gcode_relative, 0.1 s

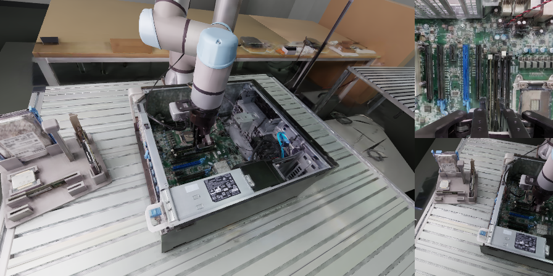R 409 -79 66, 0 0 -100, -100 0 0, 18. Camera 727 -264 500, -57 38 -73, 39 91 18

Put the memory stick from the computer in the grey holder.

G91 G1 X0.0 Y0.0 Z-1.0 A0.0 B0.0 C0.0 S18.1
